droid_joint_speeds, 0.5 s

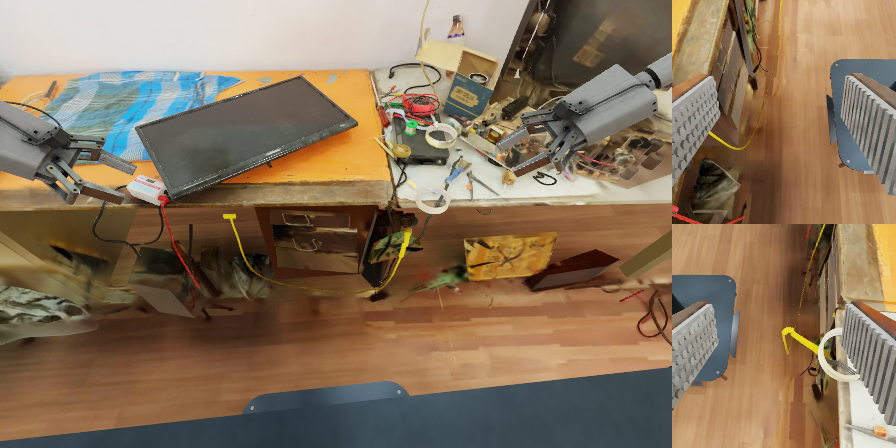R joints -82 38 108 -89 116 98 -70, 490 -380 233, 0 74 -68, 100 0 1, 63. L joints 46 51 -81 -89 -103 88 48, 488 322 233, 0 -73 -68, -100 -1 1, 62. Torso joints 26. Base. Head -6 53. Camera 61 -5 634, 60 -6 -80, -10 -100 1

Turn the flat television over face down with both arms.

[0.00, 0.00, 0.00, 0.00, 0.00, 0.00, 0.00, 0.20, 0.00, 0.00, 0.00, 0.00, 0.00, 0.00, 0.00, 0.20, 0.000, 0.044, 0.024, -0.005, 0.00, 0.00]
